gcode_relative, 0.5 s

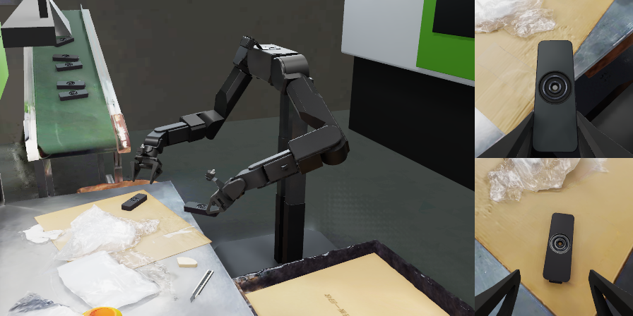R 656 -3 86, 41 57 -71, 82 -57 2, 74. L 467 344 89, 55 -42 -72, -62 -79 -1, 44. Base. Camera 896 1883 860, -30 -89 -34, -95 32 0

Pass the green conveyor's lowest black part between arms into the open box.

T1 G91 G1 X11.6 Y-5.7 Z-12.4 A0.8 B-0.1 C-6.6 S75.4
T2 G91 G1 X-74.4 Y91.6 Z-16.3 A0.6 B-0.5 C30.2 S0.0
